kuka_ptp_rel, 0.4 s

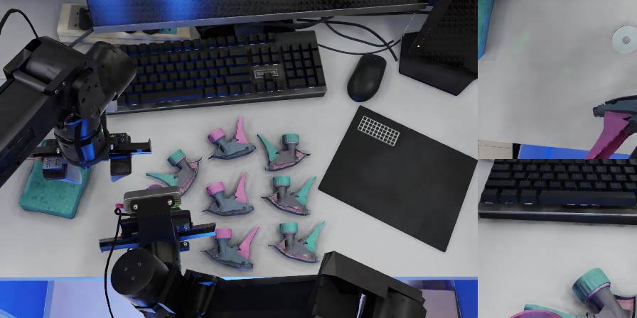R joints 69 112 54 33 59 19, 298 53 99, 96 12 -26, 13 -99 4, 31. L joints -29 107 105 -86 -1 -34, 309 137 157, -3 2 -100, 7 -100 -3, 44. Camera -8 -12 870, 43 -8 -90, -3 -100 7

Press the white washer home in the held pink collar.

R: PTP_REL {A1 -1.29, A2 -3.92, A3 10.78, A4 -38.03, A5 -10.21, A6 15.30}
R: GRIP(17.8)
L: PTP_REL {A1 9.83, A2 -20.41, A3 -26.51, A4 19.19, A5 -0.21, A6 14.80}
L: GRIP(44.6)
